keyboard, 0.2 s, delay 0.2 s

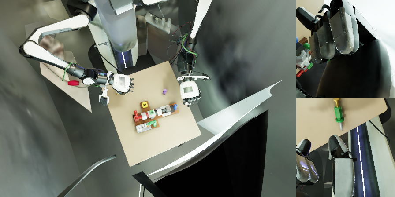R -138 1375 476, 16 78 60, -98 5 19, 34, tips 43 103 66, 46 44 72, 22 75 5, 35 74 -9, 46 75 -28. L 228 1376 399, -29 93 -21, 5 -21 -98, 34, tips 38 -104 73, 39 -44 75, 22 -73 14, 36 -74 -2, 51 -73 -16. Camera 1452, 0 96 28, 100 0 0

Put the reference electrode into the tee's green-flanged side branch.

R> a5 f4 w2 x2 L> r1 s1 z6
